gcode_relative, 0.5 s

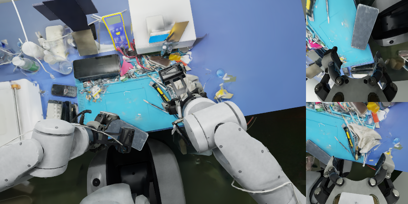R 325 -287 131, 33 7 -94, 24 -97 1, 121. L 253 -34 104, -2 -26 -96, -92 38 -8, 100. Camera 298 -192 711, 4 -1 -100, -17 -99 0

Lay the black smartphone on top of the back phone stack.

T1 G91 G1 X0.5 Y-1.2 Z-0.3
T2 G91 G1 X-17.5 Y-23.2 Z-9.4 A3.4 B1.7 C-8.2 S100.2
